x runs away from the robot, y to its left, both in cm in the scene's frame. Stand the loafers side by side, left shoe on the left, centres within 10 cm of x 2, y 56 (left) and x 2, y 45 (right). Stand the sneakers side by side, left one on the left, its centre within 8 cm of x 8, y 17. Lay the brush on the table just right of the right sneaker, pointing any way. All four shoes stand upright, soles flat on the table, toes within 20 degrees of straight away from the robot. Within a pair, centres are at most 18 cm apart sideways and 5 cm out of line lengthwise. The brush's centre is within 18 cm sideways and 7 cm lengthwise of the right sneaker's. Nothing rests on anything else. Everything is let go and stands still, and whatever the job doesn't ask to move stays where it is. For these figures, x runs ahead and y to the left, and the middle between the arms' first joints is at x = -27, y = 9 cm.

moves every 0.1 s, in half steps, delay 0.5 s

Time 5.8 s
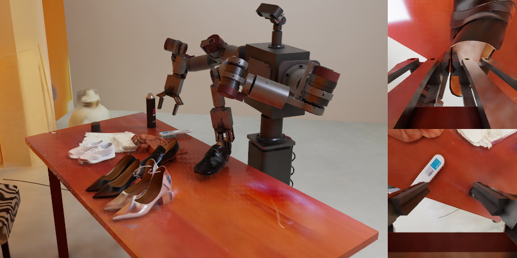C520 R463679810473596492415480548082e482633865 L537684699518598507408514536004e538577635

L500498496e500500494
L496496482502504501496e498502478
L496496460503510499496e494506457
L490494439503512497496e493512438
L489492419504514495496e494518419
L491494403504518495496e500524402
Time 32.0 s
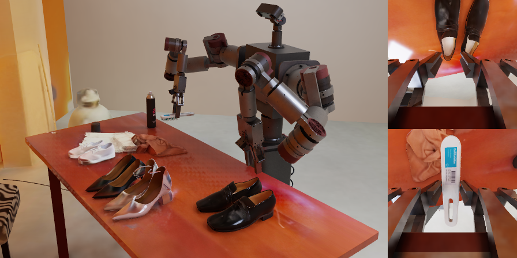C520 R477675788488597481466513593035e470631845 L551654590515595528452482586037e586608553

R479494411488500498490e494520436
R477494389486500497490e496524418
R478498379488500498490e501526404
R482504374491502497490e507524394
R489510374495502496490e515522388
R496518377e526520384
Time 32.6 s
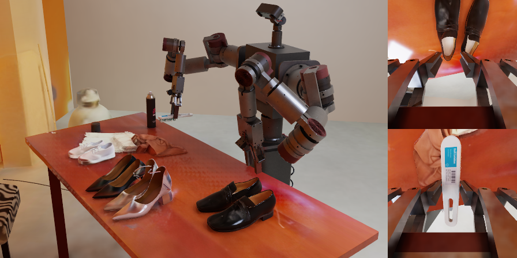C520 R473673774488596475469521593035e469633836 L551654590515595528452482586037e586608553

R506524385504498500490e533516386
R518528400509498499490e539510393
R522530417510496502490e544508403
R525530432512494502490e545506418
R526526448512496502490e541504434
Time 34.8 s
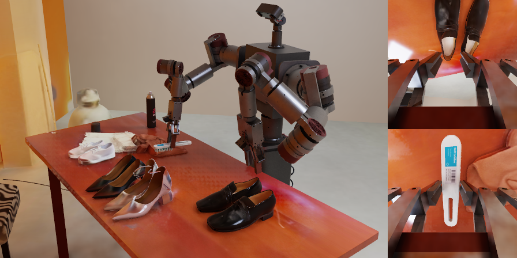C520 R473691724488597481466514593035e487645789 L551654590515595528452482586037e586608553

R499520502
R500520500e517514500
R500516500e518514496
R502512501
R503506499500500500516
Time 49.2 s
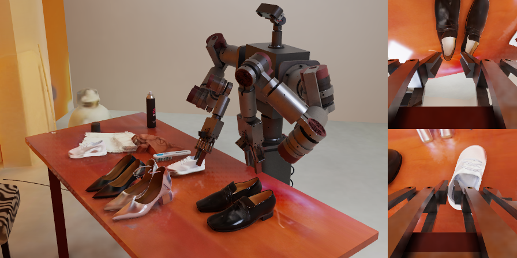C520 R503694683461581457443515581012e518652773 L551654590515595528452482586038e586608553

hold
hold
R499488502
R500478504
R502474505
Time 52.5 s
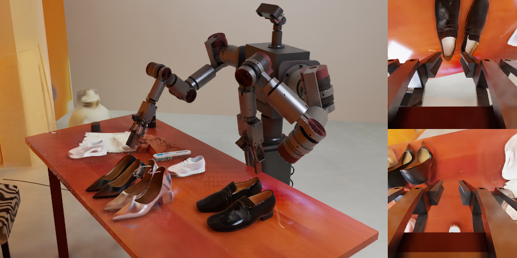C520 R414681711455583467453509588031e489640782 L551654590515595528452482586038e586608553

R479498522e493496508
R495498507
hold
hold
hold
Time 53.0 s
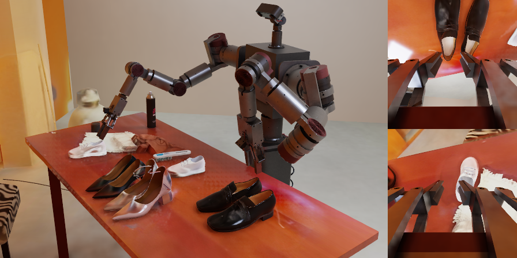C520 R388680732451582469458509590031e480637790 L551654590515595528452482586038e586608553

R497512497500500500506
R493524495500500500506
R494528493
R496524494
R496524494
R494526493
R494528493
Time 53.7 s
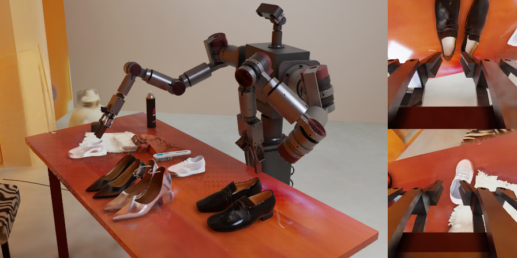C520 R386682732450581469458509590036e480636791 L551654590515595528452482586038e586608553

R496526494
R496524494
R496526494
R494528493
R494524493
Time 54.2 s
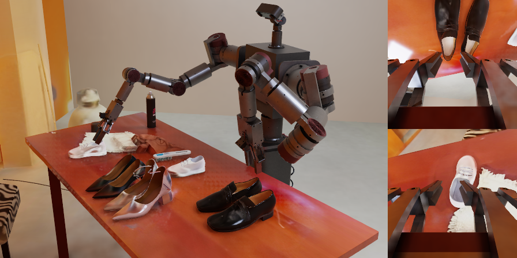C520 R385688731450581469458509590036e480637791 L551654590515595528452482586038e586608553

R498512493500500500493
R502502490500500500493
R503498486500500500489
R503498486500500500493
R503498492500500500473
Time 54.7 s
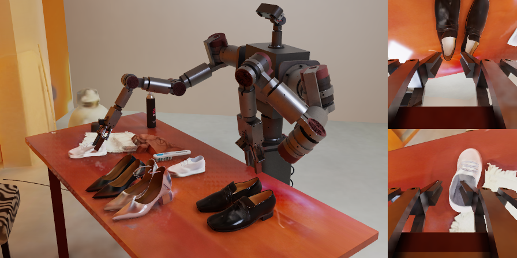C520 R384696729451582469458509590036e480637791 L551654590515595528452482586038e586608553

R501500498500500500476e508498490
R500500500500500500488e507500492
R503502497500500500490
R501500498500500500490
R500500500500500500490
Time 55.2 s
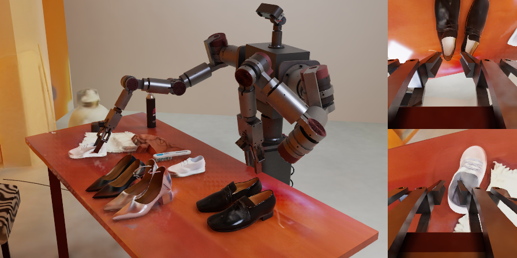C520 R384696727451581469458509590013e480636789 L551654590515595528452482586038e586608553

R498488499
R499476497
R499472497
R497470497
R497472497
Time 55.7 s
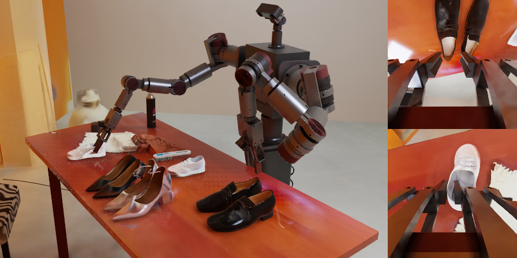C520 R384696727451582469458508590012e480635788 L551654590515595528452482586038e586608553

R498472499
R500470500
R502470501
R501470503
R501470503
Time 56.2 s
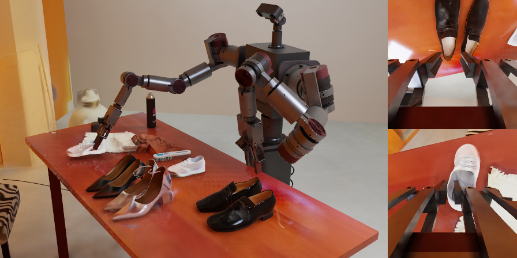C520 R384690726451582469458509590012e480633787 L551654590515595528452482586038e586608553

R499480502
R498492499
hold
hold
hold
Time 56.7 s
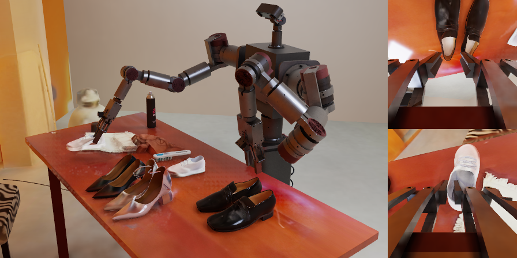C520 R385682726451582469458509590011e479631787 L551654590515595528452482586038e586608553

hold
R510502497e503504499
R531504486503500499490e514512492
R564506470505500498490e527520480
R598508453508500496490e540530472
R631510439510500497490e550536467
R662506431509500499490e562542465
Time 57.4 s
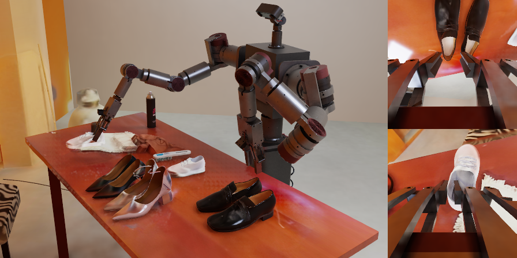C520 R385681726451582470458508591011e481632785 L551654590515595528452482586038e586608553

R690504429508498501490e572544467
R710502434504496501490e577544471
R721496443499494502490e582542475
R727494457497492503490e582536479
R717490473495492502490e576530483
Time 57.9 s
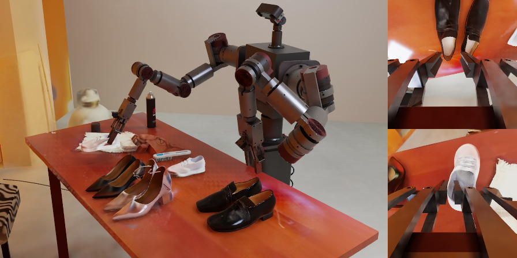C520 R417681712452584476461504592011e492639779 L551654590515595528452482586038e586608553

R696492489494492500490e569524487
R662490500492492499490e558518492
R619492505494494500490e544512495
R570496507e527506497
R529498502e511502500
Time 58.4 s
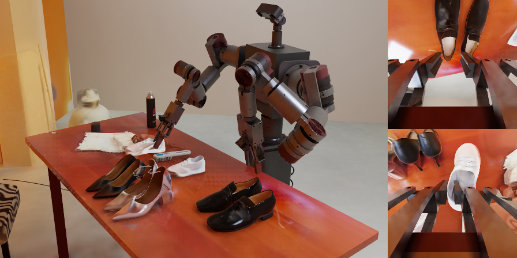C520 R472680702451583473458505591011e510648773 L551654590515595528452482586038e586608553

R506500500
hold
hold
hold
R500512500
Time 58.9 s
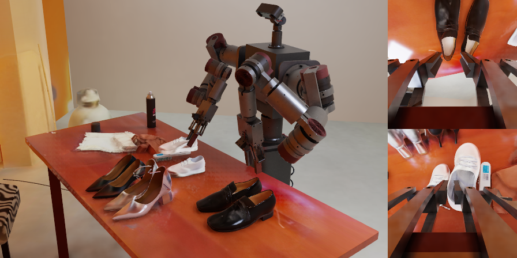C520 R494679702452582468455508589011e519651772 L551654590515595528452482586038e586608553

R500524500
R499530502
R499530502
R499524502e484508513
R500524500e481506512
R496526500
R497530501
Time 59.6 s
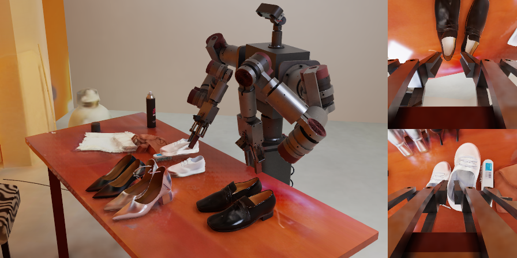C520 R495682702452581468455509589011e519653773 L551654590515595528452482586038e586608553

R499530502
R502524501
R499520502e481502510
R499518502e478500509
R496514500
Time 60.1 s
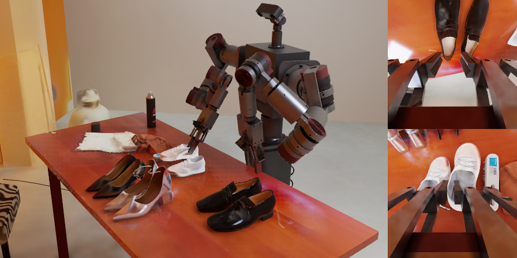C520 R494689702451581468455509589011e517655776 L551654590515595528452482586038e586608553

R498510499
R500506500498500499520
R500502500498500499520
R499502502500500500516
hold
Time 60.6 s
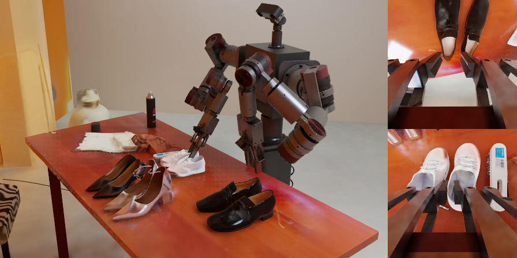C520 R494694702452581468455509589011e516657779 L551654590515595528452482586038e586608553

hold
hold
hold
R502488501
R504476501
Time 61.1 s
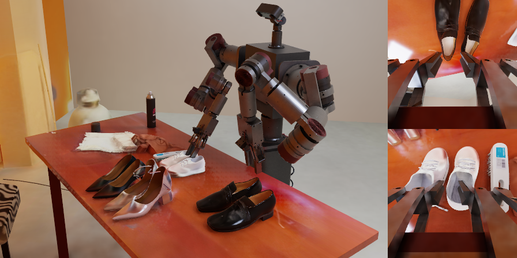C520 R494695702452581467455509589029e516657779 L551654590515595528452482586038e586608553

R504472501e485482482
R502476501e484484486
R500474500
R504474501
R504472500
R503476499
R503474499
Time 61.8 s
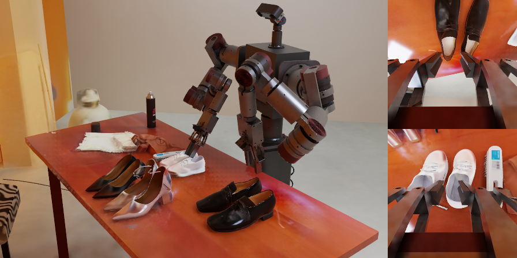C520 R494691703452582468456509589029e514655777 L551654590515595528452482586038e586608553

R504472501
R504472501
R502478501
R503488499
R501496498
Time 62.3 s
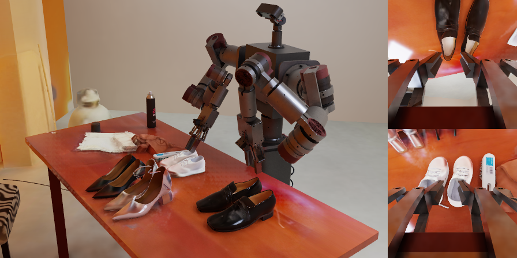C520 R495685704451581468456508589029e513652774 L551654590515595528452482586038e586608553

hold
hold
hold
R491494507499500497500e488498504
R463474525495500492500e457496518
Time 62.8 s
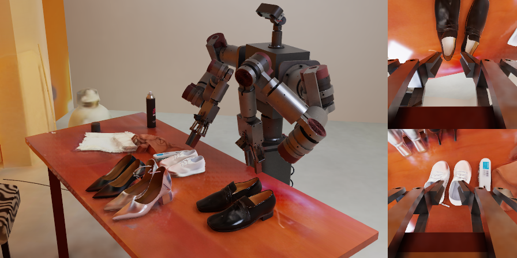C520 R496680704451581468456509589029e511649773 L551654590515595528452482586038e586608553

R432452547487502489500e425492536
R411434563483504494500e407488549
R412434566485502501500e415484552
R440452548490500503500e443488539
R470480523e474494518
R492498505
hold
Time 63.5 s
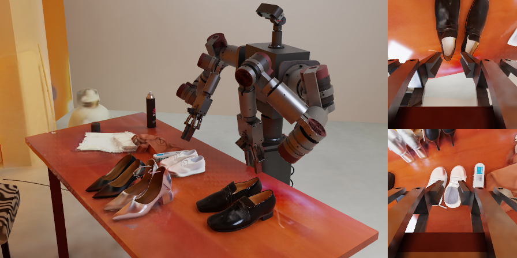C520 R484669713457581460456520588029e501648777 L551654590515595528452482586038e586608553

hold
hold
hold
hold
hold
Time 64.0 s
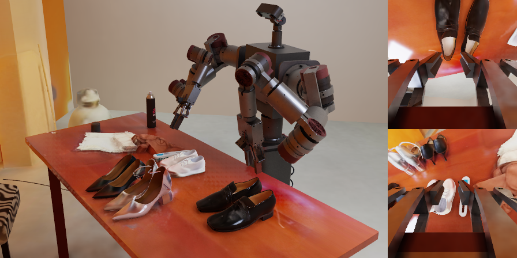C520 R477665718456579458457522587029e493646783 L551654590515595528452482586038e586608553

hold
hold
hold
hold
hold
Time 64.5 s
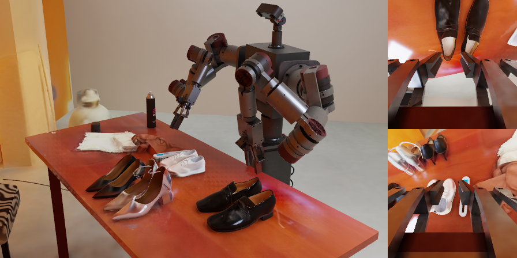C520 R477665718456579458457522587029e493646783 L551654590515595528452482586038e586608553

hold
hold
hold
hold
hold
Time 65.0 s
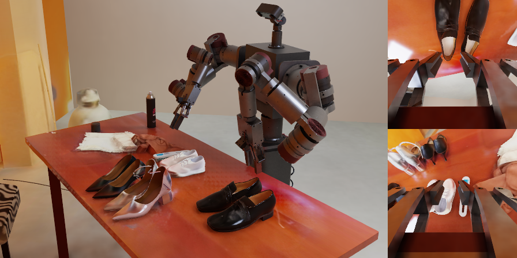C520 R477665718456579458457522587029e493646783 L551654590515595528452482586038e586608553

done
